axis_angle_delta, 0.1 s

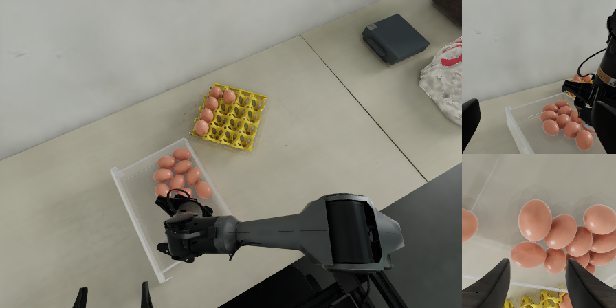R 277 27 107, 40 -10 -91, 74 62 26, 48. L 167 205 247, 92 -39 -1, -39 -91 -11, 99. Camera 117 -13 755, 35 -17 -92, -46 -89 -1

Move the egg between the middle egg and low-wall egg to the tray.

right position: 0.4 0.1 -1.6; rotation: 0.34 0.15 -0.93 1.0; gripper: 4.7
left position: 0.0 0.0 0.0; rotation: -0.87 -0.38 0.30 0.1
